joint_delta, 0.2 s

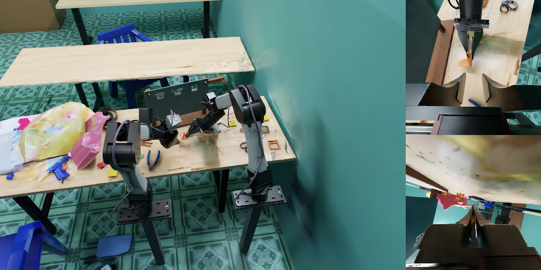R joints 17 119 75 -34 -40 88, 346 18 58, -3 66 -75, -92 -31 -23, 7. L joints -8 82 35 1 48 49, 306 79 91, 37 -80 -47, -93 -32 -19, 42. Camera -539 74 974, 69 -10 -72, -14 -99 0

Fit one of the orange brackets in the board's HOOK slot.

R505498511457486504493 L500500500500500500499
